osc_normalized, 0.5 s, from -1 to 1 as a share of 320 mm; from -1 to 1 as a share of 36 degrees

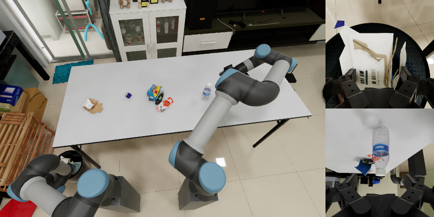R 652 -484 946, -20 84 -50, -97 -23 0, 85. L 282 795 312, 63 -11 -77, -18 -98 0, 75. Camera -147 -41 1812, 55 -2 -83, -4 -100 -1

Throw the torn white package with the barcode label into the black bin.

[0.000, 0.000, 0.000, 0.000, 0.000, 0.000, -0.99, 0.001, -0.002, -0.002, 0.000, 0.000, 0.000, -1.00]
